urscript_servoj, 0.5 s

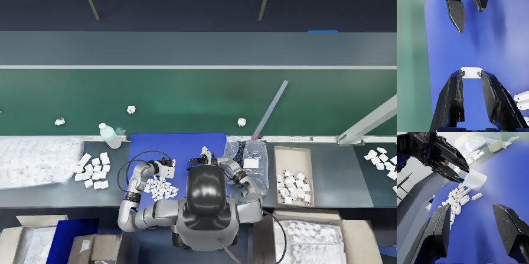R joints -36 -18 34 17 41 23 54, 243 73 81, -3 99 -14, 86 -4 -50, 49. L joints 4 56 11 -23 8 -10 -61, 240 158 96, 41 -59 -70, -81 11 -57, 21. Camera -125 38 1122, 47 -1 -88, 0 -100 1
servoj([-0.6312, -0.3112, 0.5850, 0.3019, 0.7077, 0.3965, 0.9453]) # right
rq_move(99) # right
servoj([0.0690, 0.9766, 0.1881, -0.3975, 0.1479, -0.1781, -1.0732]) # left
rq_move(187) # left

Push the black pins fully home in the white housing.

servoj([-0.6078, -0.3189, 0.7000, 0.2127, 0.4602, 0.1905, 0.8468]) # right
rq_move(97) # right
servoj([-0.1705, 1.1195, 0.0500, -0.2463, -0.0104, 0.1508, -1.3628]) # left
rq_move(227) # left
